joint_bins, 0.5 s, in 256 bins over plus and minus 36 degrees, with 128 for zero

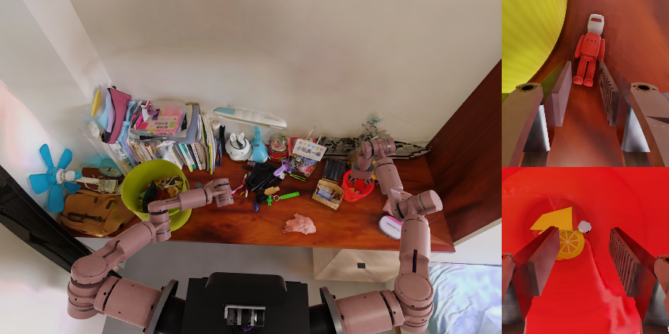R joints -24 58 54 -35 41 90 18, 576 -492 92, 8 -22 -97, -22 -95 20, 42. L joints -142 -101 160 -42 -26 90 -125, 518 272 21, 23 44 -87, 85 -53 -5, 23. Camera -101 -16 1301, 53 3 -85, 5 -100 0

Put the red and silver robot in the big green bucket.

128 128 128 128 128 128 128 134 119 130 91 80 164 171 112 56
